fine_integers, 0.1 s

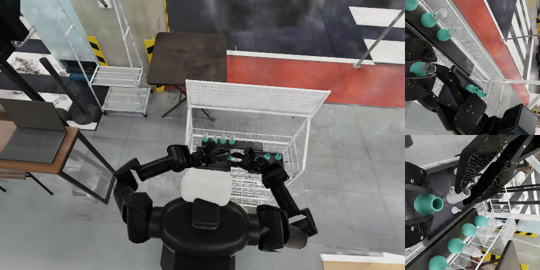R 454 -136 105, 39 71 -58, 88 -48 0, 37. L 448 -113 178, 44 -73 -53, -85 -52 0, 19. Camera -101 12 1335, 50 2 -87, 7 -100 2
45401,-13592,10518,-20992,-12535,-10811,3703,44774,-11289,17793,20877,-11744,11591,1862

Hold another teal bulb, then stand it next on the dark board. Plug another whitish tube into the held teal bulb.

45180,-12967,10508,-20769,-12777,-10692,0,44781,-11282,17772,20879,-11743,11589,0
